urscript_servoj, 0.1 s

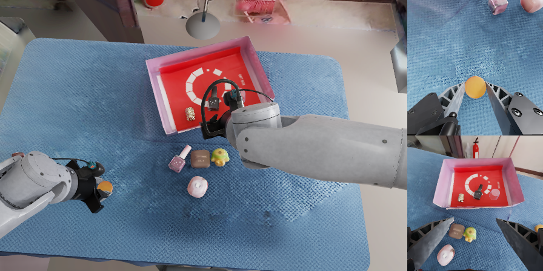R joints -1 -46 -22 -116 126 16 -53, 437 -60 153, 50 17 -85, 32 -95 0, 82. L joints 100 -20 -64 -114 -33 45 -21, 287 244 17, 21 -27 -94, -77 -64 1, 38. Camera 103 -28 841, 39 3 -92, 6 -100 0
servoj([-0.0198, -0.8071, -0.3863, -2.0166, 2.1909, 0.2769, -0.9238]) # right
rq_move(2) # right
servoj([1.7490, -0.3541, -1.1137, -1.9961, -0.5774, 0.7893, -0.3703]) # left
rq_move(137) # left

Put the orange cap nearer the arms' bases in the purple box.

rq_move(1) # right
servoj([1.7446, -0.3211, -1.1125, -2.0150, -0.6116, 0.7907, -0.3473]) # left
rq_move(255) # left
